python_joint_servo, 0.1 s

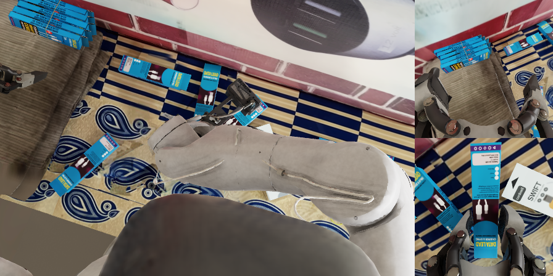R joints 2 -104 -39 -78 142 40 -69, 371 35 42, 43 -26 -87, -52 -86 0, 42. L joints 101 -68 -135 -113 34 -49 -65, 362 448 214, 76 -31 -57, -39 -92 -3, 121. Camera 183 25 1013, 16 5 -99, 30 -95 0
right.servo_j([0.037, -1.822, -0.686, -1.359, 2.472, 0.694, -1.198])
right.gripper.move(0.042)
left.servo_j([1.761, -1.181, -2.361, -1.966, 0.594, -0.857, -1.138])
left.gripper.move(0.121)

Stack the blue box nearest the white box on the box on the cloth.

right.servo_j([0.072, -1.770, -0.677, -1.428, 2.523, 0.653, -1.239])
right.gripper.move(0.035)
left.servo_j([1.780, -1.199, -2.359, -1.990, 0.601, -0.862, -1.140])
